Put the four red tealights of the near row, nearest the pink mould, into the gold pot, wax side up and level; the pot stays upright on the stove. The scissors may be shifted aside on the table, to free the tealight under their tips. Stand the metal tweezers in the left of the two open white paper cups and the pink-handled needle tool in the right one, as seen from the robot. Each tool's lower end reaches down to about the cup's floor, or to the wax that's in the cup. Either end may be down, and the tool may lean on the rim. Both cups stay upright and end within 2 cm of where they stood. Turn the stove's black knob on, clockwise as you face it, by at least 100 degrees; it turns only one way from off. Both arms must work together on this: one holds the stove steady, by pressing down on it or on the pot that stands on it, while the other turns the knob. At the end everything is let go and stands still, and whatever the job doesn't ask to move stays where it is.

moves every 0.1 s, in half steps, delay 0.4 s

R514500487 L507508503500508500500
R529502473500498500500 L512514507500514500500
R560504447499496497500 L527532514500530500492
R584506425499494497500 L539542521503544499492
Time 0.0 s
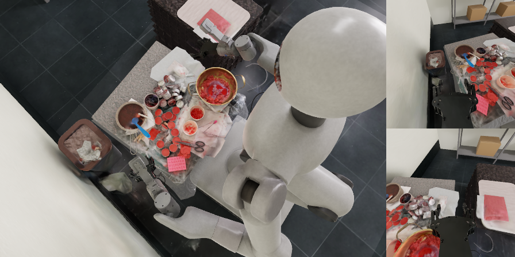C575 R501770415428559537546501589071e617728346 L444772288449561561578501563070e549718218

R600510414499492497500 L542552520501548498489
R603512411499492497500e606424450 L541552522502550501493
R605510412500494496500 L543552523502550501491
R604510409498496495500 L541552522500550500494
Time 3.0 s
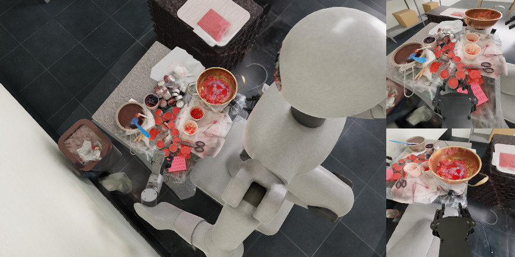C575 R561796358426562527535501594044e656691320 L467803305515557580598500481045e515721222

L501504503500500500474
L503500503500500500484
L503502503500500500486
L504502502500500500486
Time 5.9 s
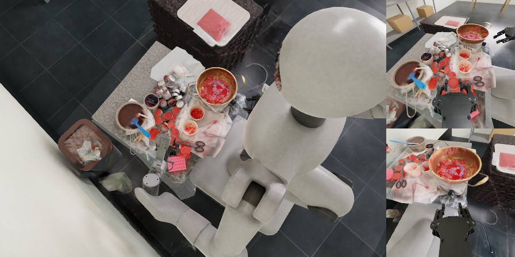C575 R561796358426562527535501594044e656691320 L474785316521558579597500475034e518719218

L579470605504514502490
L581476606503514499490
L580486608502510501490
L579494610502508501490
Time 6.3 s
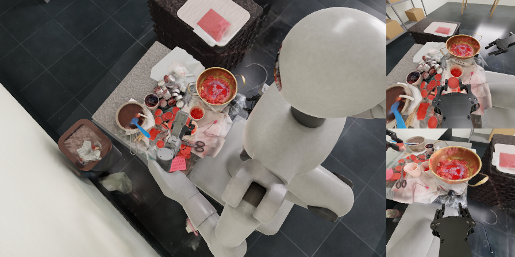C575 R561796358426562527535501594044e656691320 L494778338530558576593499464034e519724226

L583498607503510499490
L580498608502510501490
L576504602500510500490
L574508597501510498490
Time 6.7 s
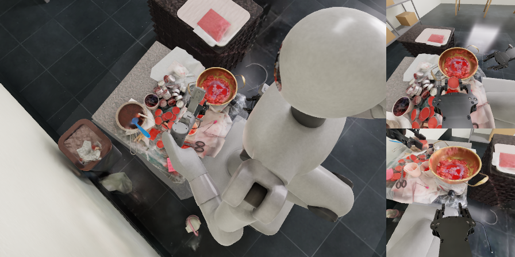C575 R561796358426562527535501594044e656691320 L510775359536558573590500456034e520729240

L548538566
L528562540e487494540
L513566516e480494522
L504554506
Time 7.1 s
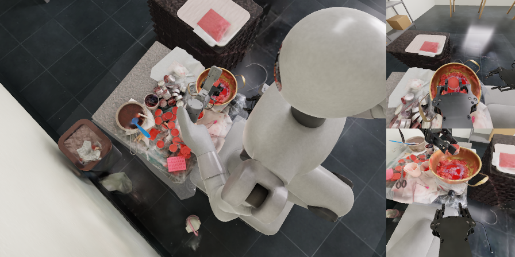C575 R561796358426562527535501594044e656691320 L526776380541557571587499450034e522732257

L501538503
L503526503
L502512505502500501514
L500502504501500503511e487498501
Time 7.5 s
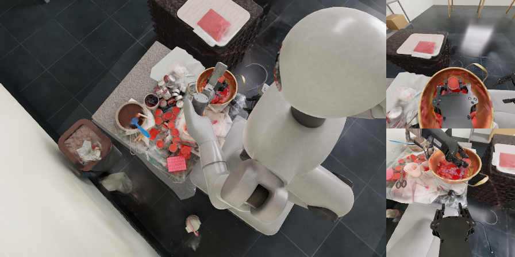C575 R561796358426562527535501594044e656691320 L531787387542557571586499449034e521731266

L501498503499500502507e487498501
hold
hold
hold
